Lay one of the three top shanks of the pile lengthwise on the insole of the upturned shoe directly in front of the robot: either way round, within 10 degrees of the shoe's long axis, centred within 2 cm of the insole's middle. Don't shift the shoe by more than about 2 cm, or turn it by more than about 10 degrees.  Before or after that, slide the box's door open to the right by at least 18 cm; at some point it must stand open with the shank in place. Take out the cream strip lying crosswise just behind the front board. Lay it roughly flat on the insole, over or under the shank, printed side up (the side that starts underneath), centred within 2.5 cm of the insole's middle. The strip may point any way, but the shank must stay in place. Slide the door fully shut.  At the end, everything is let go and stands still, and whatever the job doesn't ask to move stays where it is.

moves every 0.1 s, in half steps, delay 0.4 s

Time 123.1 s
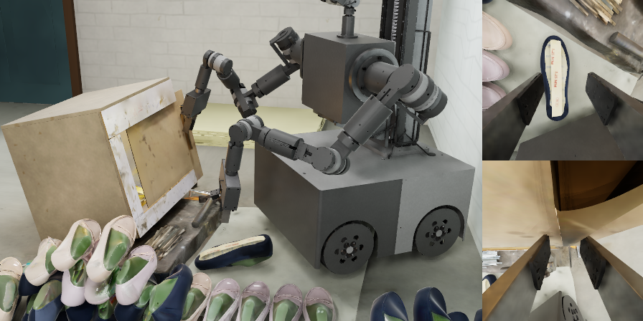C520 R449662782470595510532500595034e501631817 L488695655484596522489476596049e558629608

R494500481
R494500481
R493500483
R495500485
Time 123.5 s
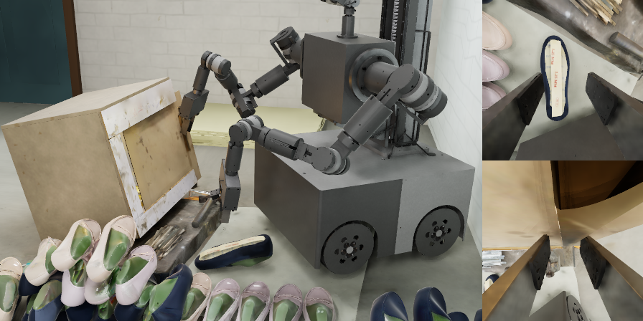C520 R447662777470595510532500595034e499630813 L488695655484596522489476596049e558629608

R497500486
R496498488
R495498490
R497500490
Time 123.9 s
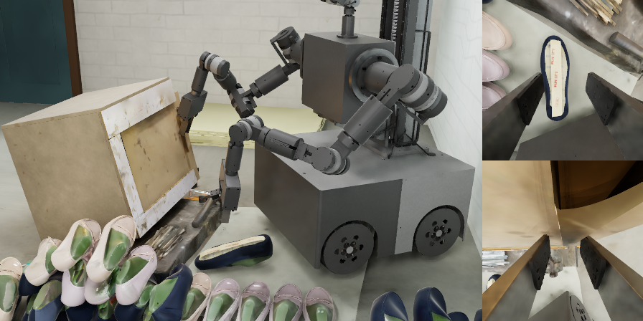C520 R446662773470595510532500595034e498630810 L488695655484596522489476596049e558629608

R497500490
R496500492
R498500493
R498500493
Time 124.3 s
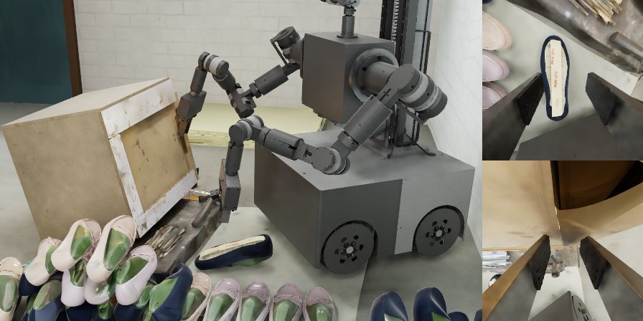C520 R445662771470595510532500595034e497629809 L488695655484596522489476596049e558629608

R498498495
R498498495
R498500495e502506488
R498500495e504506489
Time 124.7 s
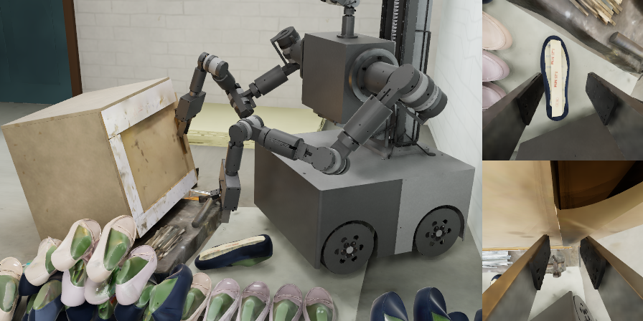C520 R445662770470595510532500595034e496629807 L488695655484596522489476596049e558629608

R498500495
R498500495
R499500496
R499500496
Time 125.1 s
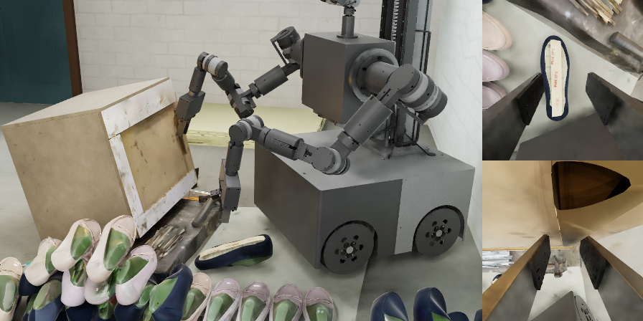C520 R444661768469595510532500595034e496629806 L488695655484596522489476596049e558629608

R498500495
R498500495
R498500495
R499500496
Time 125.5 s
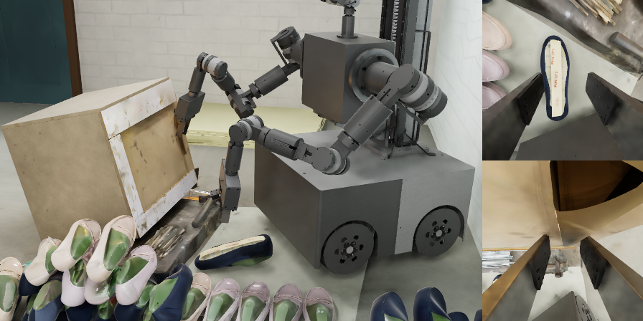C520 R444662768470595510532500595034e496629805 L488695655484596522489476596049e558629608

hold
hold
hold
hold
